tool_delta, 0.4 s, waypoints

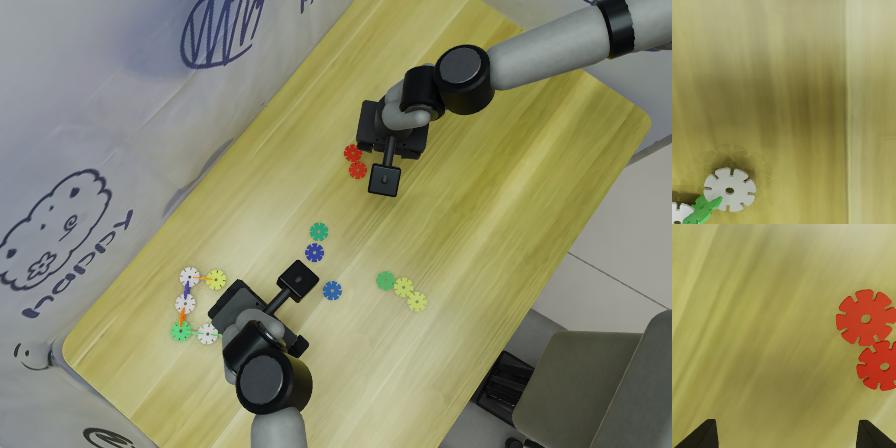R 88 783 279, 1 100 -7, -98 2 18, 49. L -102 772 -6, 4 100 4, 74 -1 -67, 89. Camera 875, 0 98 19, 100 0 0

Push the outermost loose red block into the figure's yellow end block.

R464564546500504472501 L497377535499504519499
